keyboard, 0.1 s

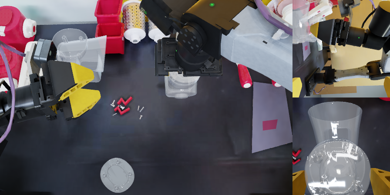R 78 567 295, 1 97 26, 100 -1 1, 70. L -97 498 220, 96 1 29, 3 -100 -7, 92. Camera 726, 0 93 37, 100 0 0

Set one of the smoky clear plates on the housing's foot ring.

R> f3 x12
